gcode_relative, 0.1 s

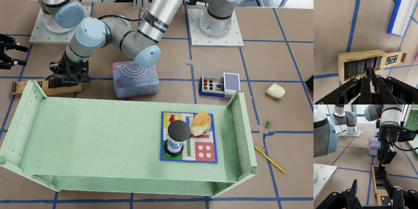R 321 -401 144, -16 85 -50, 98 18 0, 64. L 357 -282 69, -8 -53 -85, 27 -83 49, 7. Camera 889 38 807, -49 5 -87, 1 100 5

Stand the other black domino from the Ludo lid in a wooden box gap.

T1 G91 G1 X0.0 Y0.0 Z0.0 A0.0 B0.0 C0.0 S63.7
T2 G91 G1 X0.6 Y0.1 Z0.3 A0.1 B-0.1 C0.0 S0.0
